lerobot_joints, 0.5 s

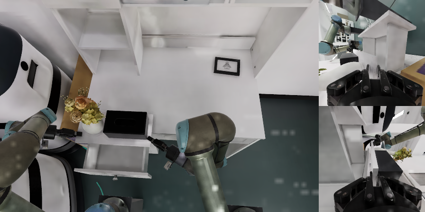R joints 109 -18 122 -286 -48 90, 367 159 29, 47 88 2, -3 -1 100, 16. L joints 130 -56 103 -92 -136 60, 369 547 30, 8 -87 -50, 2 50 -87, 28. Camera 121 41 1057, 39 7 -92, 7 -100 -5
{"right_j1.pos": 109.2, "right_j2.pos": -17.6, "right_j3.pos": 122.2, "right_j4.pos": -285.6, "right_j5.pos": -47.6, "right_j6.pos": 90.0, "right_grip.pos": 18, "left_j1.pos": 130.4, "left_j2.pos": -55.6, "left_j3.pos": 103.2, "left_j4.pos": -92.5, "left_j5.pos": -135.5, "left_j6.pos": 59.5, "left_grip.pos": 32}

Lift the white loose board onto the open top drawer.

{"right_j1.pos": 114.9, "right_j2.pos": -14.9, "right_j3.pos": 127.9, "right_j4.pos": -293.9, "right_j5.pos": -53.4, "right_j6.pos": 89.9, "right_grip.pos": 0, "left_j1.pos": 135.5, "left_j2.pos": -59.0, "left_j3.pos": 108.8, "left_j4.pos": -91.6, "left_j5.pos": -131.8, "left_j6.pos": 64.3, "left_grip.pos": 0}
